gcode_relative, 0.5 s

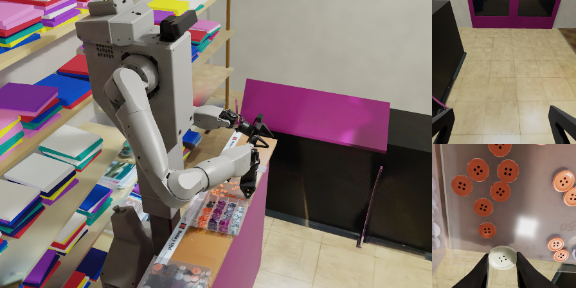R 433 -26 29, 0 0 -100, -17 99 0, 26. L 451 240 143, 93 -1 -36, 0 -100 1, 89. Camera 808 -1447 1294, -28 77 -56, 94 34 0

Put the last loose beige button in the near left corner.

T1 G91 G1 X-58.2 Y7.6 Z12.1 A0.1 B0.1 C0.1 S17.3
